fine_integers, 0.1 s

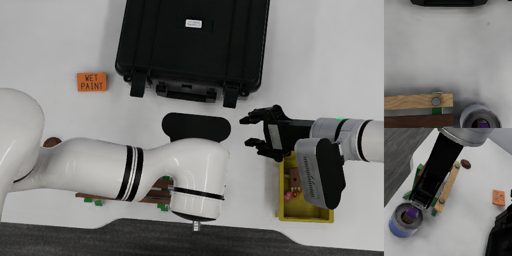R 352 -79 172, 16 67 -72, 80 33 49, 35. L 250 3 104, 9 0 -100, 2 -100 0, 10. Camera 156 3 975, 23 2 -97, 10 -99 0
35178,-7885,17213,-13338,-23942,-10664,3517,25009,254,10405,-31360,-302,-1425,996

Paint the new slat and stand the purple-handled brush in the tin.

35190,-7870,17210,-13362,-23926,-10670,3520,24784,221,10119,-31368,-296,-1402,0
